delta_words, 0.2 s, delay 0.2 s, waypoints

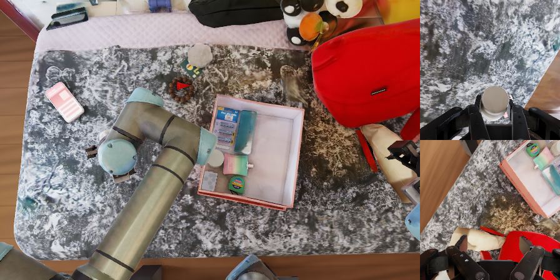R 461 699 77, 11 99 9, -62 0 78, 88. L -305 879 177, -38 89 26, -90 -29 -34, 43. Camera 1097, 0 98 21, 100 0 0

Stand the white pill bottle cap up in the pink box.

R right 1 near 1 tipaway 0 close 1 L right 47 up 57 near 13 tipnear 12 cw 8 tipright 2 close 40
